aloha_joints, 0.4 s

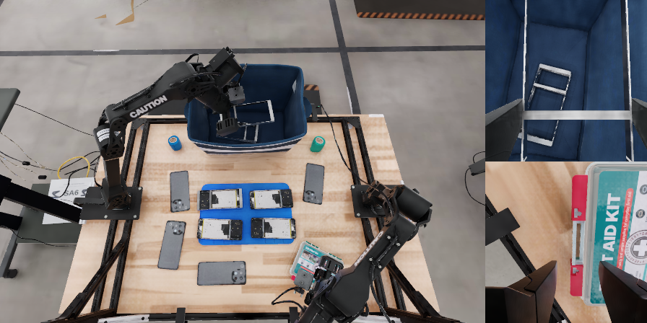R joints 49 118 95 -68 0 76, -291 -203 97, 0 -1 -100, 88 -47 1, 30. L joints 29 114 121 -67 6 22, 218 33 265, 16 -48 -86, -99 -13 -11, 75. Camera -254 8 928, 42 1 -91, 0 -100 -1
[0.506, 1.985, 2.110, -1.176, 0.102, 0.384, 0.94, 0.856, 2.052, 1.661, -1.190, 0.003, 1.332, 0.37]

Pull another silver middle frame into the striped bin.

[0.580, 2.211, 2.080, -0.991, 0.131, 0.398, 0.79, 0.856, 2.052, 1.661, -1.190, 0.003, 1.332, 0.38]
